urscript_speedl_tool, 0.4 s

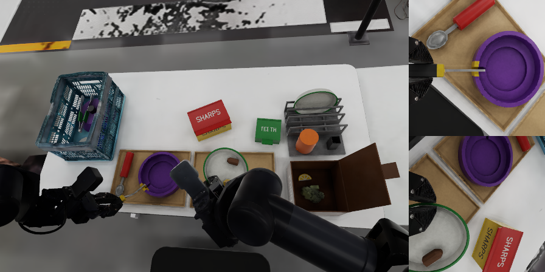R -102 721 175, -17 84 51, 81 -18 56, 5. L -419 785 138, 25 95 18, 63 -2 -77, 20. Camera 858, -15 90 41, 99 16 0

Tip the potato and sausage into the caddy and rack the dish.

speedl(in_tool([-0.056, 0.134, -0.025, -0.20, -0.02, 0.37]), a=5) # right
rq_move(255) # right
speedl(in_tool([0.020, -0.052, -0.065, 0.01, -0.11, -0.07]), a=5) # left
rq_move(255) # left
